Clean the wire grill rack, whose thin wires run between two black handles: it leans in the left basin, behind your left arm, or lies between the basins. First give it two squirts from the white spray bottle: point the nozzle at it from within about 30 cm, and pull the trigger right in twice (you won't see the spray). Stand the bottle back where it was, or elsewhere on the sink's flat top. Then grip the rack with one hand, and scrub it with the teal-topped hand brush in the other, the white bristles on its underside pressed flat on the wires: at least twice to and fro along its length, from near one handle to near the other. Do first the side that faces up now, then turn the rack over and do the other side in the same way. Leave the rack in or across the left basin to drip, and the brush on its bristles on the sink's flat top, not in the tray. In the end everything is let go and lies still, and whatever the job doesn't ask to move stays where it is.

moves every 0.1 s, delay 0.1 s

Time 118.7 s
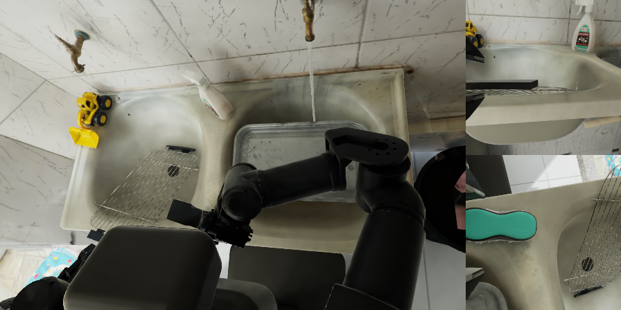C566 R432694263459590514533500594074e529641274 L328699244531538587495592462034e328596185

R502496501 L499498498
R501498501
hold
hold
hold
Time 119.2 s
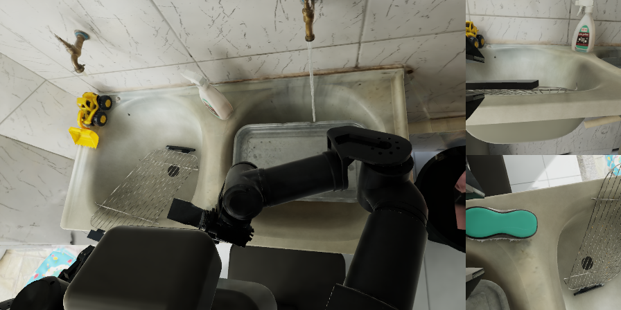C566 R433693264459590514533500594074e530641274 L328698243531538587495592462034e329595185

hold
hold
hold
hold
hold
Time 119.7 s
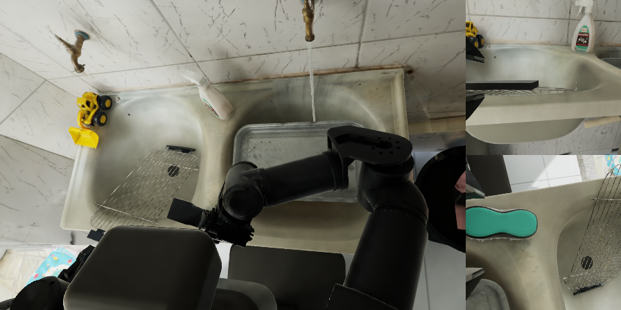C566 R433692264459590515533500594074e530640274 L328698243532538587495592462034e329595185

hold
hold
hold
hold
hold
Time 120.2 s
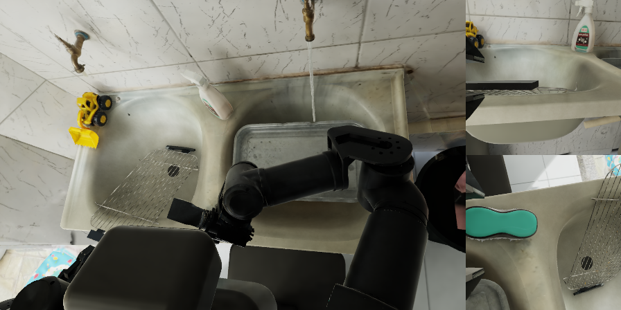C566 R433692264459590515533500594074e530640274 L328698243532538587495592462034e329595184

done
